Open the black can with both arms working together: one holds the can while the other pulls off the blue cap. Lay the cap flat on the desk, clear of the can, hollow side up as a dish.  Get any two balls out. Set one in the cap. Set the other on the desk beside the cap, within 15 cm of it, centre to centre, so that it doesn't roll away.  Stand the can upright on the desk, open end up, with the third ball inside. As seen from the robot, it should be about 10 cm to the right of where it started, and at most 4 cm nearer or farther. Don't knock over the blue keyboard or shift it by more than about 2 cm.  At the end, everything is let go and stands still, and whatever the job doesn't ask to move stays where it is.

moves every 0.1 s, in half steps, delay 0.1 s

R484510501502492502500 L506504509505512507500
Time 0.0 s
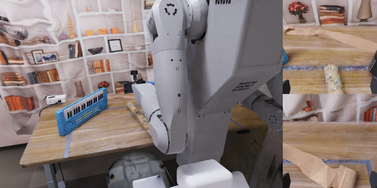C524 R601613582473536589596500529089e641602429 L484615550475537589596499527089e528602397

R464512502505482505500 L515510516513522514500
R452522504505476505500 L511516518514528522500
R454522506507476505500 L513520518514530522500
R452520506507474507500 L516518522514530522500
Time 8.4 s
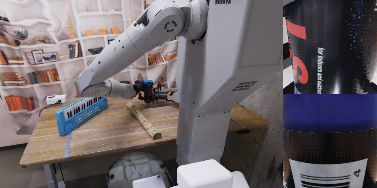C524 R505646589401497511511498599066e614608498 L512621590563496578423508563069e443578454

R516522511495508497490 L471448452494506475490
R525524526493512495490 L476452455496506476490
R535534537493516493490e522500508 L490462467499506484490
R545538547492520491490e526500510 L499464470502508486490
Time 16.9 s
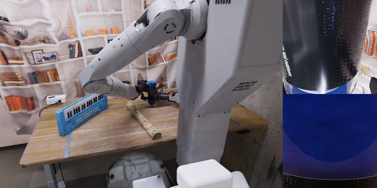C524 R510649592401500516516500599075e617608498 L519621594565490576424500565087e445577464

R506506501 L506504499e495492507
R504504501 L504500501
R504504501
R504504501
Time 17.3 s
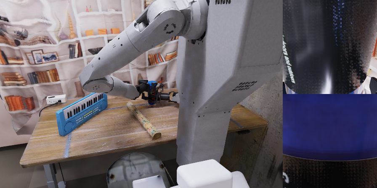C524 R511649592401500516516500599072e618608498 L520622594565490575424500565087e445577465

R504504501500500500478 L502504498500500500463
R502502502500500500478 L502502498500498500463
R500500500500500500485 L500500500500498500477
R500500500500500500486 L498500500500500500482
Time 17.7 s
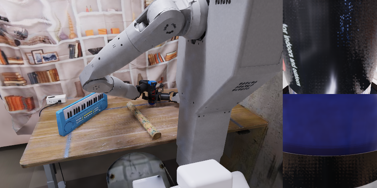C524 R511649592401500517517500599065e618608498 L521621593565490575424500565069e445577465

R502500500500500500486 L498502500500500500482
L498502500498500500482
L498494500
L498486500
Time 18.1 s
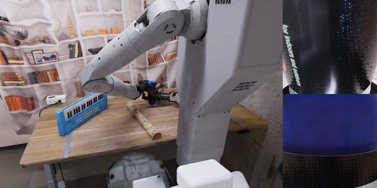C524 R511649592401500517517500599065e618608498 L521621593565490575424500565069e445576464

L498476500
L496468503
L496474503
L498478502e485480509
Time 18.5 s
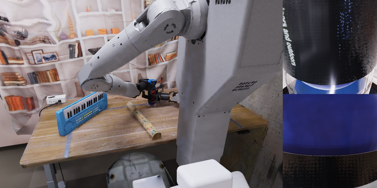C524 R511649592401500516516500599065e618608498 L520618593565490576424500565069e443575464

L502482500e485480509
L504474501
L501478504
L502484502
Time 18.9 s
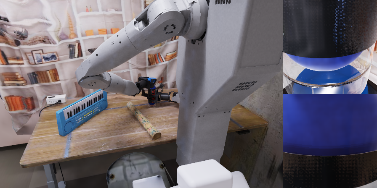C524 R511649592401500516516500599065e618609498 L520614593565490576424500565069e441572464

L502486500
L502482500
L502484502e490482510
L502490502e492486512
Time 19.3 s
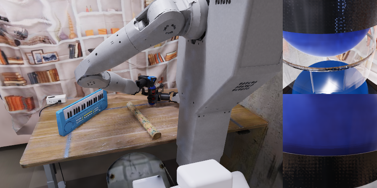C524 R511649592401500516516500599065e618609498 L520612593564491576424500565069e440571464

L503490504
L502492502
L504496497
L504498497
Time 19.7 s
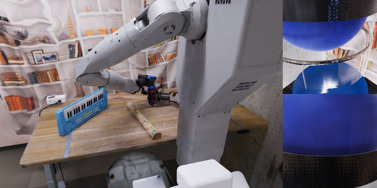C524 R511649592401500516516500599065e618609498 L520611594564491576424500565069e438569465

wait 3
L489498484495502493490
L476496470489502486490
L457498453482502481490
L447504442478502477490
L458506457483500485490
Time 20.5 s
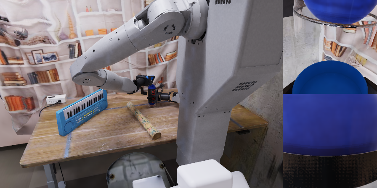C524 R511649592401500516516500599065e618609498 L514609586565489575427518566069e435566459

L460508456483500485490
L461504450480504477490
L468502457483504483490
R523482494 L478510477476502478490
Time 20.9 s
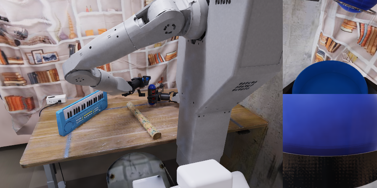C524 R511649592401500516516500599065e619609497 L508609578565489575431533565069e431563453

R547466488502498498490 L491506495468504465490
R549470488 L504500499474504470490
R555476488508496490490 L506504499468506465490
R558472486515494481490 L504506497455508449490
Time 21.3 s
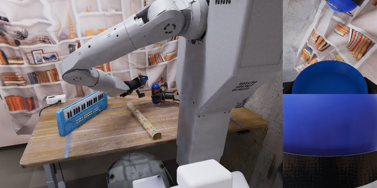C524 R521647590401506515515499599065e629609493 L505610577564491576445563554069e431562449

R547464488516494485490 L502502498462506458490e508514488
R547482492517494481490 L506506497460506454490e510516486
R547492490520492474490 L507510493446508436490
R545490488524488472490 L508510490439510429490
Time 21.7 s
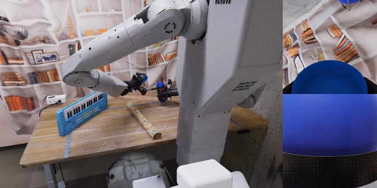C524 R531644588403520512509485599065e641608492 L504609578563490577479593529069e431563448

R545492490524488472490 L507506493441510431490
R545496492524490472490 L504502497441510431490
R543494491524490472490 L502500500443510431490
R543496491524488472490 L506502497446510436490
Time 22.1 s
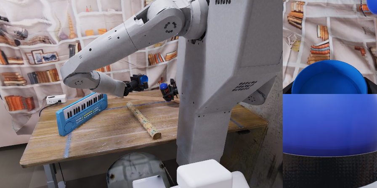C524 R540644586409540509496469595065e653606494 L505610577564491576530594486069e432564447

R523496494514492485490 L506502497467506461490
R525498494513494483490 L504500497464506457490e505508493
R531502489518490477490 L504500497457508449490e505508493
R538500487522488474490 L503500495456508443490
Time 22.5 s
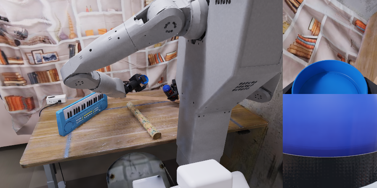C524 R547646583416553509485461591065e661602495 L504610578564492577558571460069e433565447

R545506492522488472490 L519528493463498464490
R546506496523490470490 L529554493469488483490
R543506493524488472490 L539566491468484489490
R539504491522488472490 L542570487467484487490
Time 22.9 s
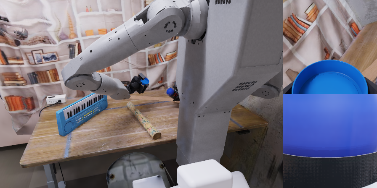C524 R556648582427567512471453584065e669599497 L507616578558498581571550450069e434567446

R523502494513492483490 L529544489481490493490
R522500496513492483490 L527542491481490493490e521528492
R528506497519490479490 L529556493474484490490e525534492
R518500497513492483490 L523544494480488491490
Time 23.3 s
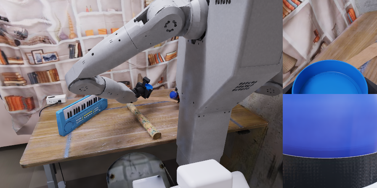C524 R563651580439578517456450575065e675595498 L511628577548511587580534451069e438572445

R514508500513494482490 L536550486480492491490
R513516502518492477490 L533558490474486490490
R503504504514492485490 L521542494481490493490
R496506501510492490490 L531542493480492491490
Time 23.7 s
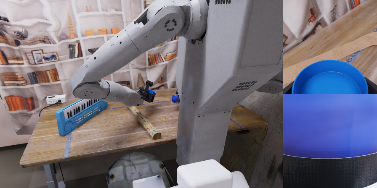C524 R567655579450584521446451568065e678593500 L518638574543522588585522453069e442577445

R497516505514492485490 L530556495474486490490
R495510507510496490490 L521542494481488495490
R493500505 L531544493481490493490
R492496501 L527558493474486490490
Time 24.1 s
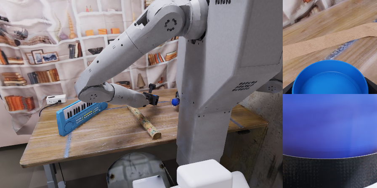C524 R568658579456586525440451564065e677593501 L522646574537533587590511458069e446582446

R492494501 L521544494481488493490e532530495
R492494501 L525544494487492494490e535532494
R492494501 L521558492485492495490
R494496503 L511566494487494496490
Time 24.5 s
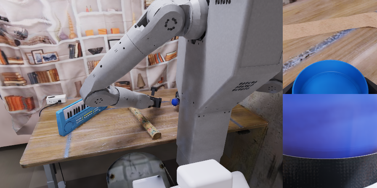C524 R567658579456586525440451564065e677593501 L525656574532543585593502464069e452587446

R496496501 L510556496495498497490
L504532499
L502514500
L502502500500500500520
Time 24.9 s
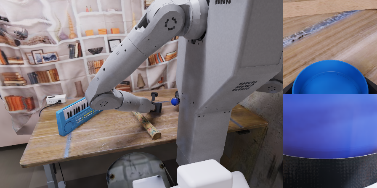C524 R567658579455586525440451563065e677593501 L526664573531545584594500466069e455590447

L502500500500500500521
L502500500500500500517
hold
hold
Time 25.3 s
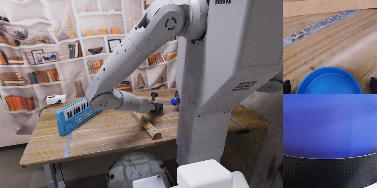C524 R567658579455586525440451563065e677593501 L526664573531545584594500466087e455590447

hold
hold
L498474488
L494446477
